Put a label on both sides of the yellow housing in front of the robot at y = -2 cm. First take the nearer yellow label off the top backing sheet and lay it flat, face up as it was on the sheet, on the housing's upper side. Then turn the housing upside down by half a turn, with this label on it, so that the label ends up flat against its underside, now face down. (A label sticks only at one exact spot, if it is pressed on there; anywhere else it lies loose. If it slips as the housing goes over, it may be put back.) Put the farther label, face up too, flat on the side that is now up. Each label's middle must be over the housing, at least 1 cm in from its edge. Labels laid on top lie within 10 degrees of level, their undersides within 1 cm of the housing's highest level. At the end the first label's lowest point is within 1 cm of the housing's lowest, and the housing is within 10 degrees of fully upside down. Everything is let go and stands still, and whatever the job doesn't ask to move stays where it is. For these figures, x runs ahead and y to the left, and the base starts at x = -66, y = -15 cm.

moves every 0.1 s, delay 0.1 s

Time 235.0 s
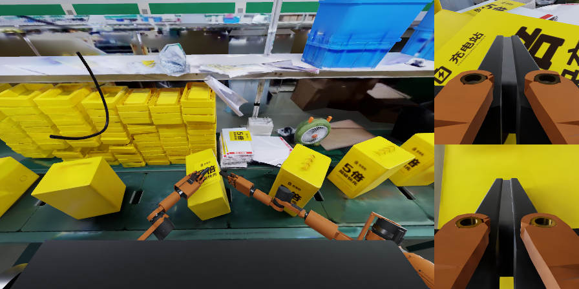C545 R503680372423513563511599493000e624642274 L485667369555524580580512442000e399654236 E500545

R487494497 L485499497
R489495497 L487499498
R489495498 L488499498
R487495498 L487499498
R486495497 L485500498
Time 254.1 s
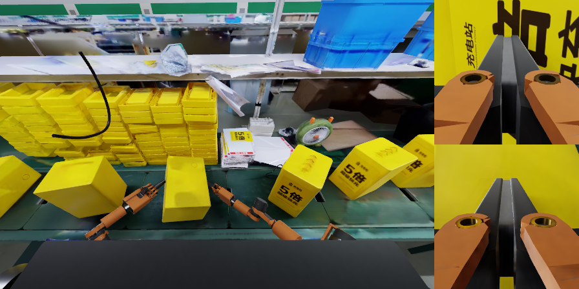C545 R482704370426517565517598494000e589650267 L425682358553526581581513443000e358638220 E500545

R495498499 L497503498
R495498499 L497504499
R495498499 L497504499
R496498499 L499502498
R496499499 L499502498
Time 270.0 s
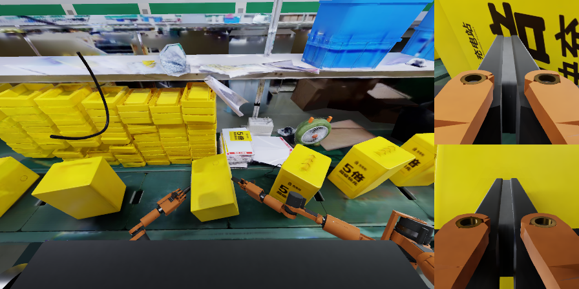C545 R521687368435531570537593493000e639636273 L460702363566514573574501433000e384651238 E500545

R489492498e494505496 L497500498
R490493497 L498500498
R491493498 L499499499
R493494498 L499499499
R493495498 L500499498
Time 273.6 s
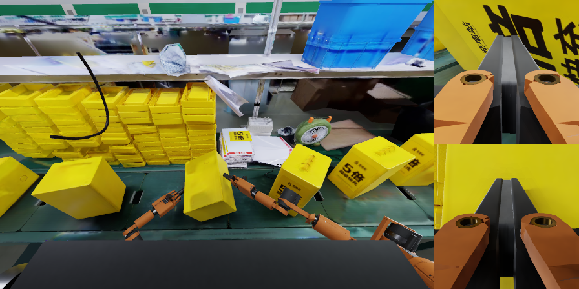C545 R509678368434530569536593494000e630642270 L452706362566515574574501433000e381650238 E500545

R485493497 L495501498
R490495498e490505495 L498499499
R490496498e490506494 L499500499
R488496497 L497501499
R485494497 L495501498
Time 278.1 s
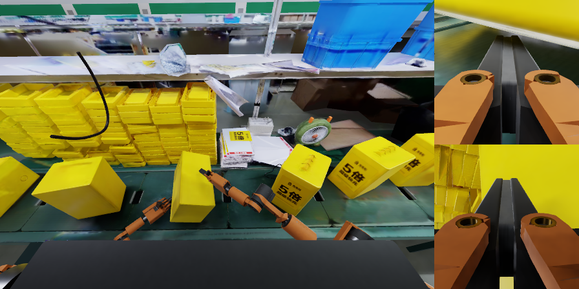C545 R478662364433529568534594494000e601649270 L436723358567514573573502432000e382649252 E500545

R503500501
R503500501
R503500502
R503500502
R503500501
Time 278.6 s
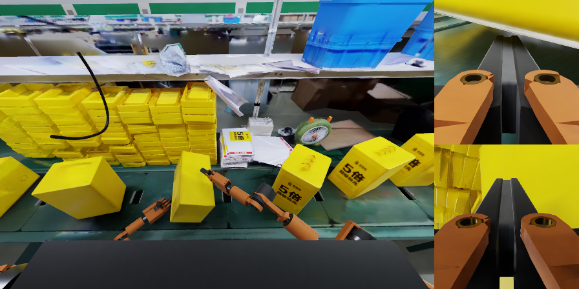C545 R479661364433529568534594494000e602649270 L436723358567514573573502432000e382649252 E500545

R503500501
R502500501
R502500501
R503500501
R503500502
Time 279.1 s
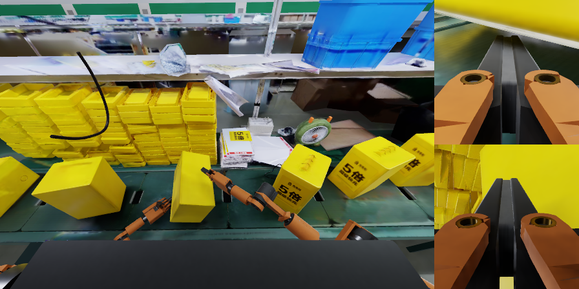C545 R480661365433529568534594494000e603648271 L436723358567514573573502432000e382649252 E500545

R502500502
hold
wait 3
R501501500 L499501500499501503500
R503500501 L498502500499500506500
R505500502 L497503499498500512500
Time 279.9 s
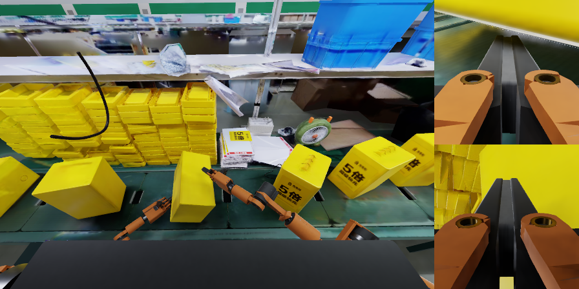C545 R481661365433529568534594494000e604648271 L436722359567516572573503432000e380649250 E500545

R506500503 L497505498498500516500
R508500503 L496507497498500517500
R509499504 L494510498497500517500
R511499505 L495510497498500517500
R512499505 L495509498498500516500
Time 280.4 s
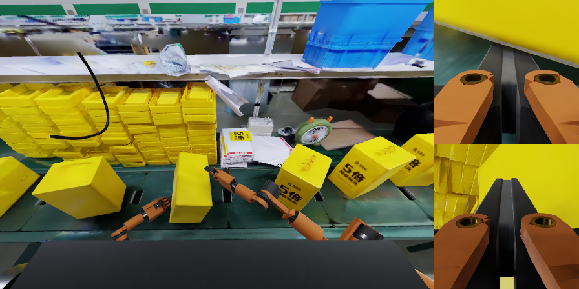C545 R486661367433529568535594493000e609647273 L433726359558539571569523431000e372647239 E500545

R513499505 L495509498498500516500
R513499506 L495509498498501517500
R513499506 L496507498498500513500
R513499506 L497504499499500510500
R513499505 L494502499499500505500
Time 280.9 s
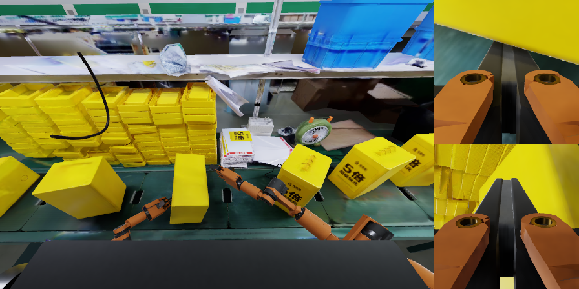C545 R492661370433529568535594493000e614645274 L431730358547555569562536430000e368645238 E500545

R514499505 L491501499
R512500505 L488500499
R510500505 L486500498
R508499504 L486500498
R507499503 L487500498
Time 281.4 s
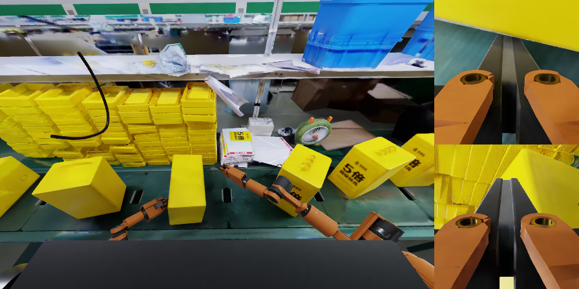C545 R497660372433529568535594494000e620643276 L426730357546556569560537429000e364643238 E500545

R506500502 L486500498
R504500502 L488500498
R504499502 L488501498
R504499501 L490501498
R503500501e500502496 L490501499
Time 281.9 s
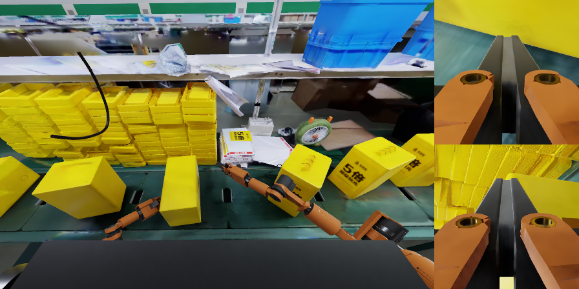C545 R500660373433529568535594493000e622642277 L422728357547555569560537430000e361642237 E500545

Re499502496 L490502499
R502499501 L491502498
R502499501 L492501498
R502500501 L493501498
L494501499
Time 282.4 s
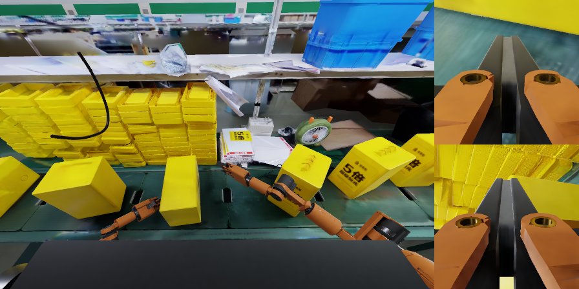C545 R501660374433529568535594494000e623642276 L418729357547555569560537430000e360641237 E500545

R501499501 L494501499
R501499501 L494501499
R502500501 L495502499
L496502499
L496501499
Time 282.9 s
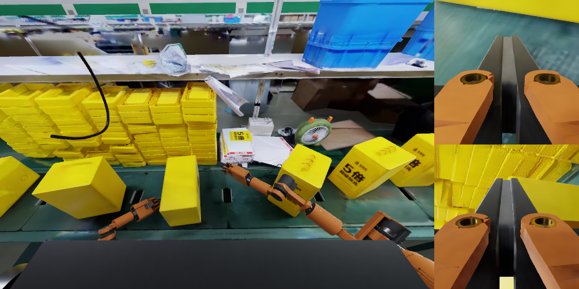C545 R501660374433529568535594494000e623641276 L415729357547555569561537430000e359640236 E500545

L496501499
L496501499
R501500500 L496501499
L496501499
R501500501 L496501499
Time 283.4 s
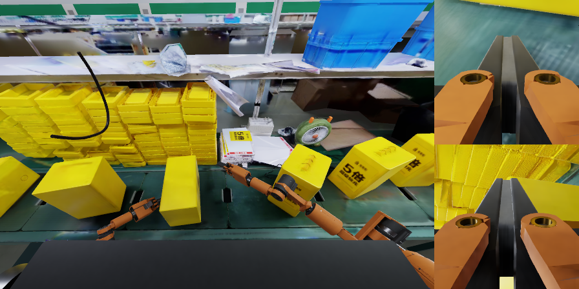C545 R502660374433529568535594494000e623641276 L414729356547555569561537430000e358640236 E500545

L496501499
L496501499
R501500500 L497501499
L497502499
L496502499
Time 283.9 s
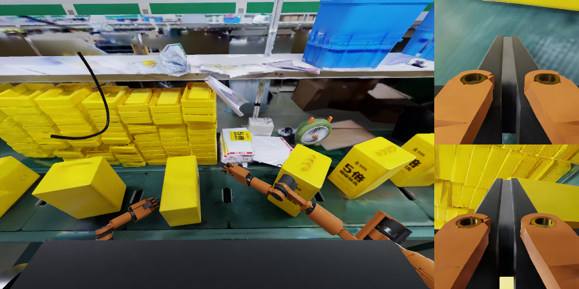C545 R502660374433529568535594494000e624641276 L413729356547555569560537430000e358639236 E500545

R501500500 L496501499
L497501499
Re498502496 L498501499
Re498502496
hold
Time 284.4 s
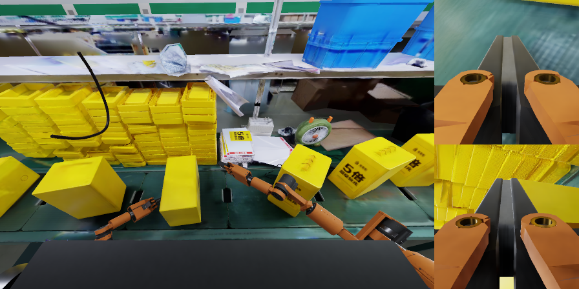C545 R502659374433529568535593495000e624641276 L412729356547555569561537430000e357639236 E500545

hold
hold
R505500504500502500500 L500497498
R510501508499503500500 L500494495
R512503509498504500500 L500493494500499499500
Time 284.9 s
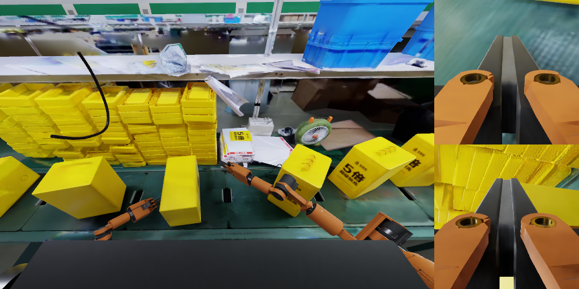C545 R504659376434529569535594493000e623642275 L412728355546555569561537430000e356638235 E500545

R512502509497504500500 L499493494
R511502508497504500500 L499493494500499499500
R511501509498504500500 L499493494
R511502508498504500500 L500493494500500499500
R510502507498504500500 L499493495
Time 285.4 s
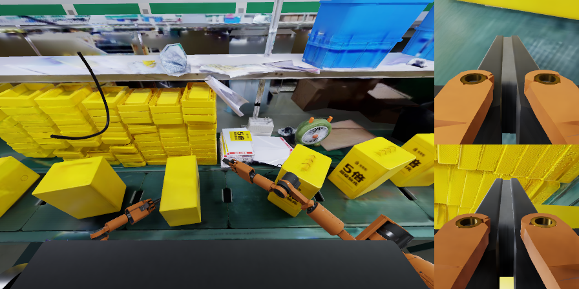C545 R509660380439532573534593487000e622642274 L411724352547554570562536430000e355637231 E500545

R510502507498504500500 L499495495500499498500
R511502508498504500500 L500496494501498497500
R512502509498504500500 L501496493501498497500
R511502509498504500500 L501496493
R511502509498504500500 L501496493500499498500
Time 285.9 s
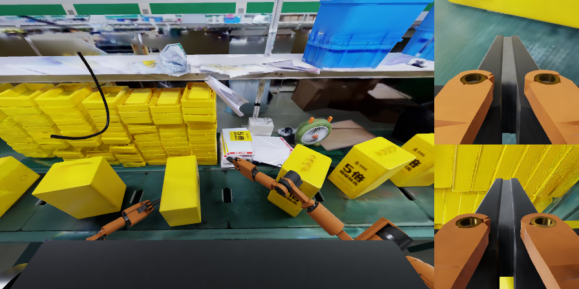C545 R516661385445535576533593481000e621643273 L411721349547552571565534432000e355637226 E500545

R511502508498504500500 L500496494500498497500
R512502508498504500500 L500496493500498497500
R510501507498504500500 L501497494
R510501507498504500500 L501497494501499498500
R511502508498504500500 L500497494501498497500
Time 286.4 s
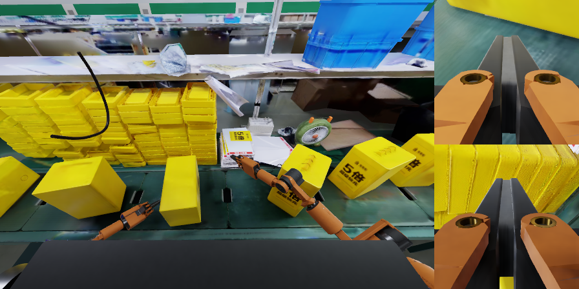C545 R521662389451538578531592475000e619644273 L411719346547550573568532434000e356637221 E500545

R511502509497504500500 L501498493500498496500
R511502508497504500500 L501498493500498497500
R512502508498504500500 L501498493501498497500
R512502509498504500500 L501498493501498497500
R511502509498504500500 L501497493500498496500
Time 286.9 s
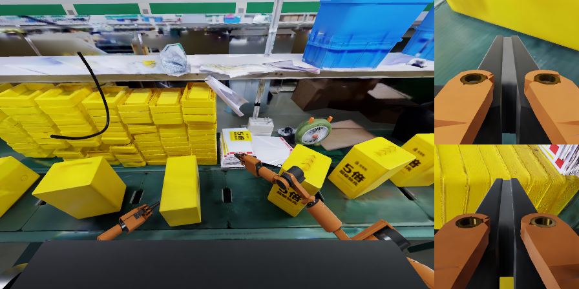C545 R528664393457542580529590468000e618644273 L412718343547545575572529437000e360638215 E500545

R509502507498503500500 L500498493500498497500
R510502507498503500500 L501498494501498497500
R511502508498504500500 L501498494501498497500
R511502508498505500500 L501497494500498497500
R511502508498504500500 L501497493500498497500
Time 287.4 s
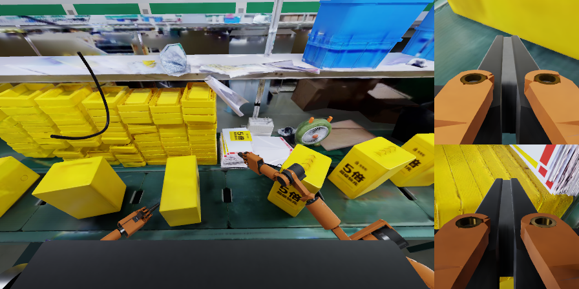C545 R533665398463545581526589463000e616644275 L412717339547542577576525440000e364639211 E500545

R512502508498504500500 L501497493501498497500
R512502509497504500500 L501498493501498497500
R511502508497504500500 L501498493500498496500
R510501507498504500500 L500498494500499497500
R510502507498503500500 L500498494501499497500
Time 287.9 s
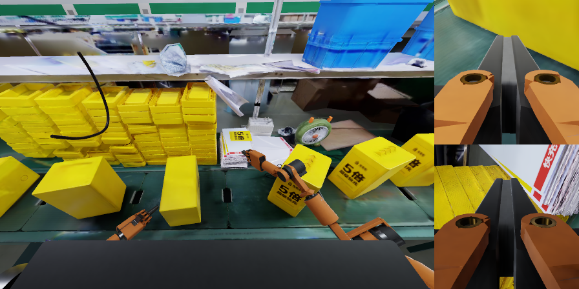C545 R539666402469549582523587457000e614644276 L413715336547538579579522442000e367639206 E500545

R510502508498503500500 L501497493501498497500
R511502509498504500500e493500503 L501497493500498497500
R512502508498504500500 L501498493500498497500
R511502508498504500500 L501498493501498497500
R511502508497504500500 L501498493501498496500
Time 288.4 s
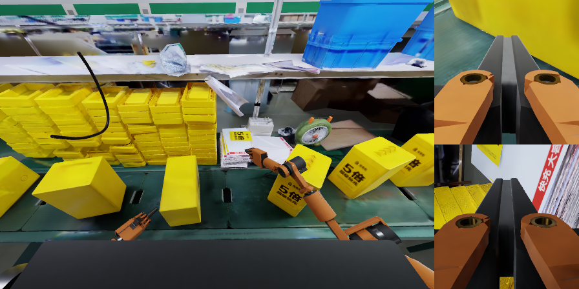C545 R545668406475552582520586452000e612643278 L413713333547534581582518446000e370639202 E500545

R511502508497504500500 L500497493500498497500
R510501507498504500500 L500498494500498497500
R510502507498504500500 L501498494501498497500
R510502508498504500500 L501497494501498497500
R511502509498504500500 L501497493500498497500
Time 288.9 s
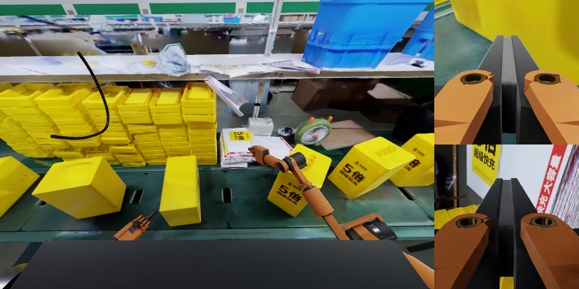C545 R550668410481555581516584448000e610642281 L414712330546531583585514448000e373639199 E500545

R511502508498504500500 L501498493500498497500
R511502508498504500500 L501498493501498497500
R511502508498504500500 L500497493501498497500
R511502508498504500500 L500498493500498497500
R510502507498503500500 L501498494500498497500
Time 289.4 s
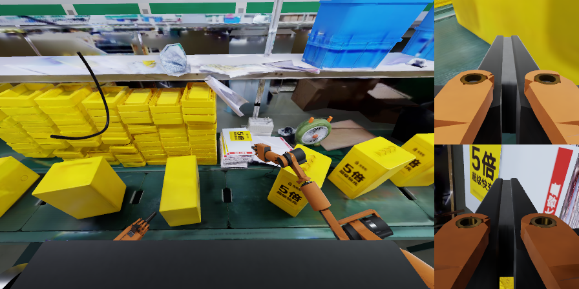C545 R556669415487558581512582444000e608641284 L414711326544528585587510451000e377639195 E500545

R509502506498503500500 L501498495500499497500
R508501506498503500500 L500498495501499497500
R507501506498502500500 L500498495
R506501505498502500500 L501499496500499498500
R506502504 L501499496500499498500
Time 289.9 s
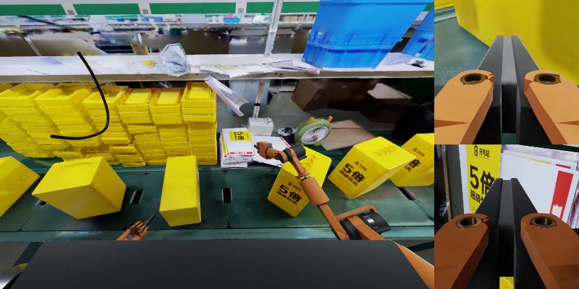C545 R561670418492561579509579440000e607639288 L414710323544525586588506453000e379638193 E500545

R505501504499502500500 L500498497500499498500
R505502503 L500499497
R504501503499502500500 L500499497500499499500
R504501503 L500499497
R503501502499501500500 L500499498500499499500
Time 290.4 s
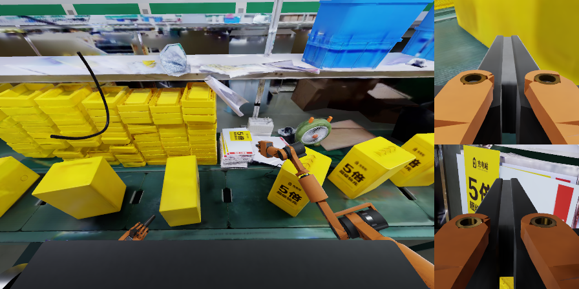C545 R563671420495562578506579439000e606638290 L414709322543524587589504455000e380638191 E500545

R503501502 L500499498501499499500
R502501502499501500500 L501499498
R502501502 L501500498500499499500
R502501501
R502501501499501500500 L500500499e497499500
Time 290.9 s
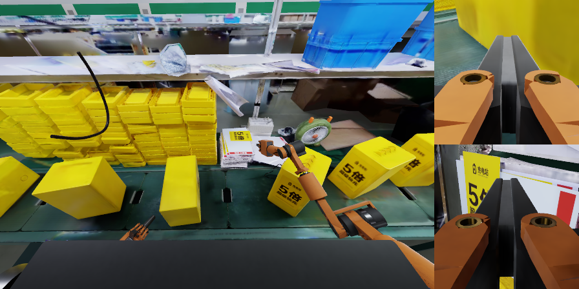C545 R565671421496563578505578438000e605637291 L415709321542522588590503456000e381638190 E500545

R502501501 L500499499
R502501501 L500499498500500499500
R501501501
R501500501500501500500 L500500499500499499500
R501501501 L500499499
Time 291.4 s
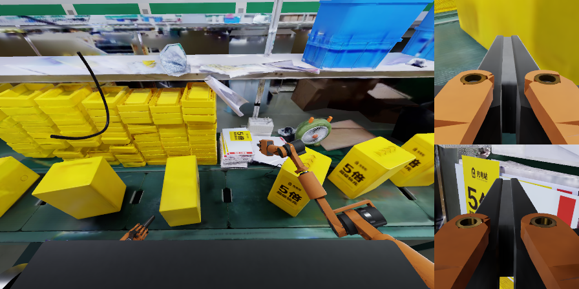C545 R566671422497563577505577437000e605636291 L414708321542522588590502457000e381638190 E500545

R502501501
R502501501499500501500 L500500498
R501501501 L500500498500500499500
R501501501499501500500 L500499499
R501501501
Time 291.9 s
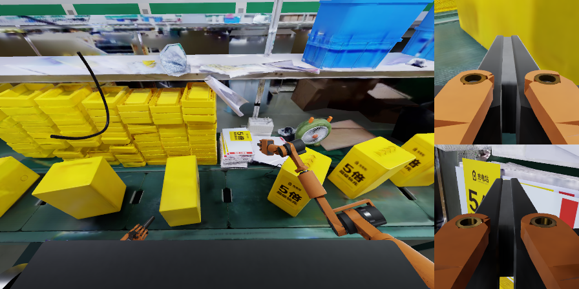C545 R567671423497564577503577436000e605636292 L414708320542521588590501457000e381638190 E500545

hold
hold
hold
hold
hold
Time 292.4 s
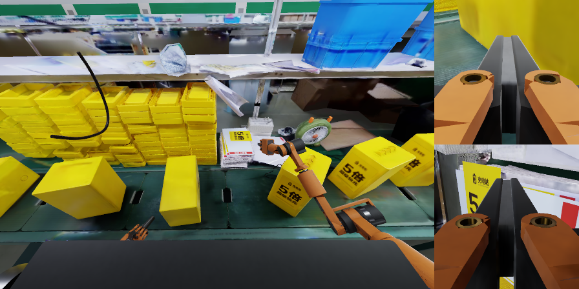C545 R567671423498564577503577436000e604636293 L414708320541521588590501457000e381638190 E500545

B505504500
B508507500
B512511500
B514513500
B515514500
B515514500
B515514500
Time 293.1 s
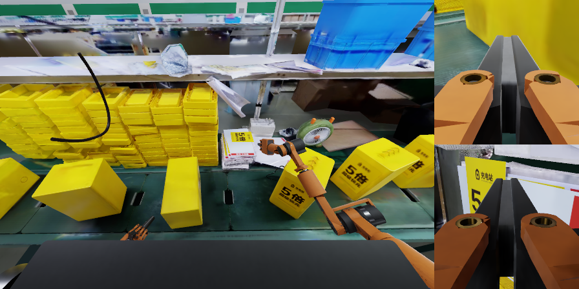C544 R565667426498564577504577436000e603631296 L412704322541521589591501458000e380633191 E500545

B514514500
B514514500
B514513500
B514513500
B515513500
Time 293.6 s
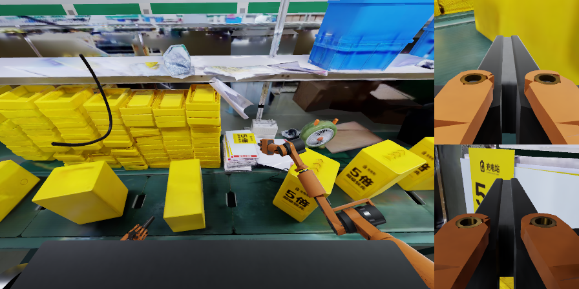C545 R565667419499564577502577436000e601631288 L411704318543521588590501456000e376633188 E500545

B515514500
B515514500
B515514500
B515514500
B514514500
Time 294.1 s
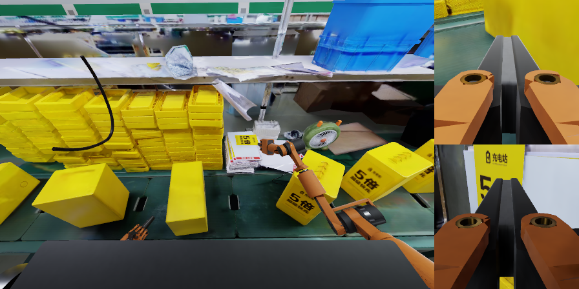C545 R567669422499564577502577436000e602634291 L412706321543521588590501456000e377636191 E500545

B514514500
B514513500
B515513500
B515513500
B515514500
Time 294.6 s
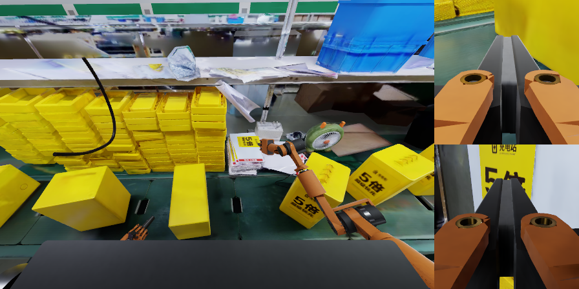C545 R562670421499564577502577436000e598634290 L408707320542521588590501457000e374636189 E500545

B515514500
B514514500
B514514500
B514514500
B515513500
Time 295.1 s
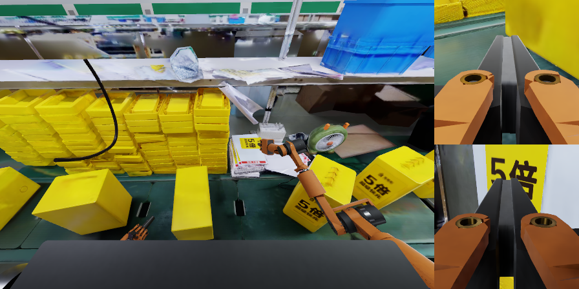C545 R561671422499564577502577436000e597636291 L407708321542521588590501457000e373637191 E500545

B515513500
B515513500
B515514500
B514514500
B511511500
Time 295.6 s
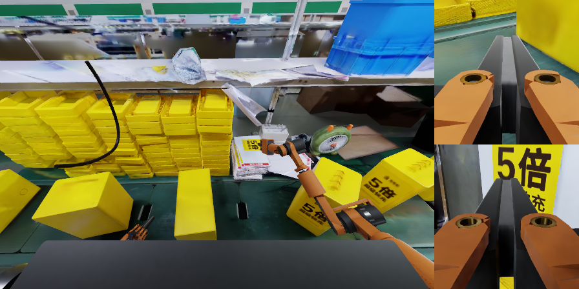C545 R563668421499564577502577436000e599633289 L408705320543521588590501456000e374635190 E500545

B507507500
B504504500
hold
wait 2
R501503505
R502506510
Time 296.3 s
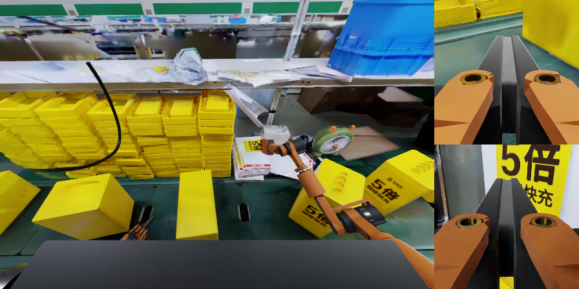C545 R567668425498564577503577436000e603632294 L413704322542521588590501457000e380634192 E500545

R502506512
R502506512
R501506512
R501506512
R501505510
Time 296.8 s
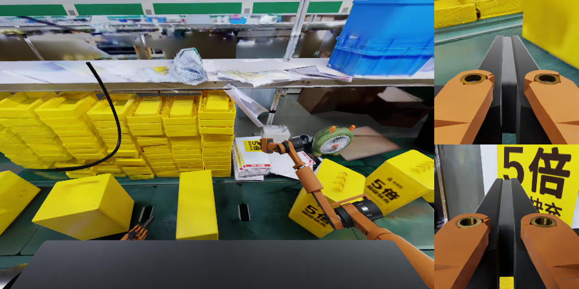C545 R568671431499564577502577436000e602629297 L413704322542521588590501457000e380634192 E500545

R501505510
R501506511
R501507512
R501507512
R501506512
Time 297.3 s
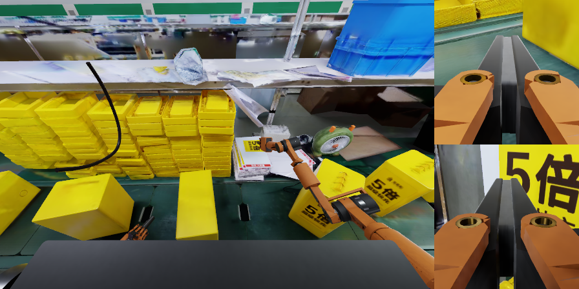C545 R569675437499564577502577436000e600626301 L413704322542521588590501457000e380634192 E500545

R501505511
R500504508
R500505507
R500506507
R500506507
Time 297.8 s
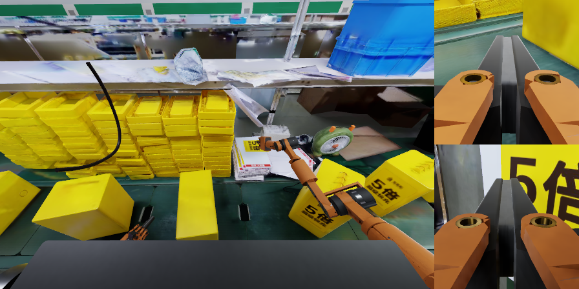C545 R570678442499564577502577436000e598623305 L413704322542521588590501457000e380634192 E500545

R500505506
R500505505
R500504505
R500504505
R500503504
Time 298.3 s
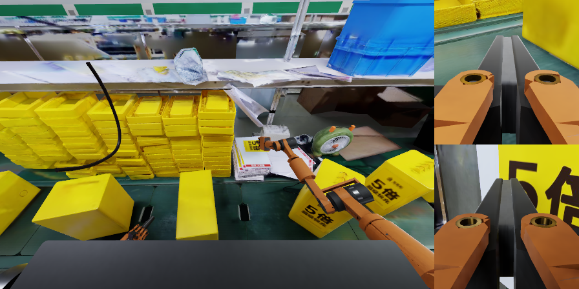C545 R570681444499564577502577436000e596621307 L413704322542521588590501457000e380634192 E500545

R499502502
R499502502
R500503502
R500503502e492499500
R500503502e492499500
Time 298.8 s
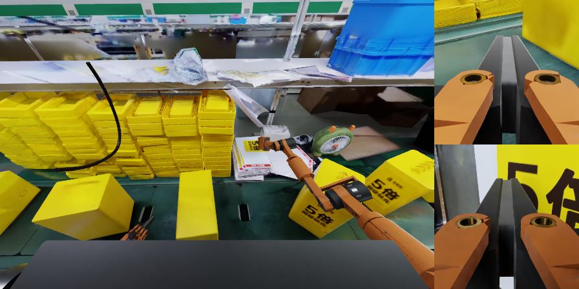C545 R570682446499564577503577436000e595620308 L413704322542521588590501457000e380634192 E500545

R498503501
R499502501
R500502501
R500502501
R499502502
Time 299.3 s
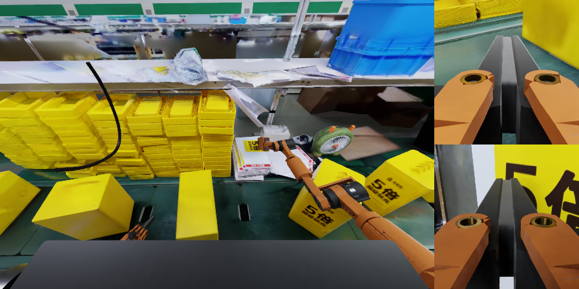C545 R570684446499564577503577436000e593620309 L413704322542521588590501457000e380634192 E500545

R499502502
R500501501
R500501501
R500502501
R500502501
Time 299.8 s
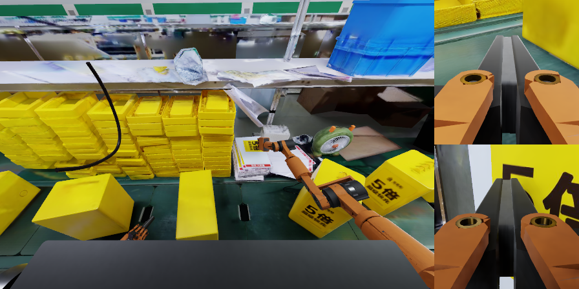C545 R570685447499564577502577436000e592619309 L413704322542521588590501457000e380634192 E500545

R499502501
R499502501
hold
hold
hold
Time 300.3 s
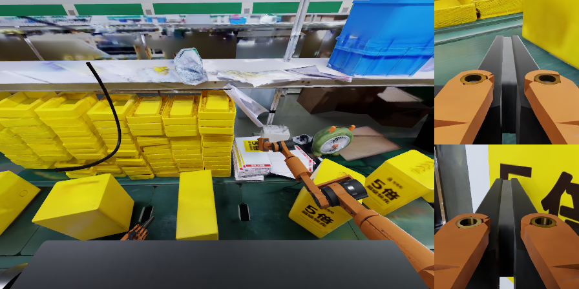C545 R570686447498564577502577436000e591618310 L413704322542521588590501457000e380634192 E500545

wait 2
R500501501
R500502501
R500502500
R500503500
R500503500
hold
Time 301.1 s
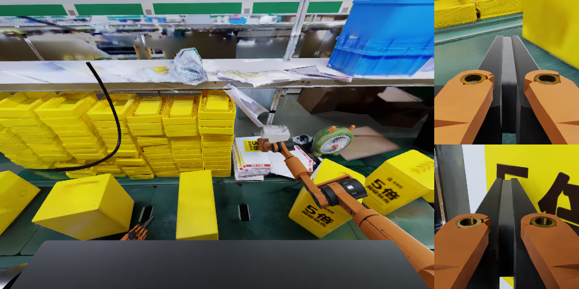C545 R570687448498564577502577436000e591618310 L413704322542521588590501457000e380634192 E500545

R500501500
R500502500
R500503500
R500503500
R500502500
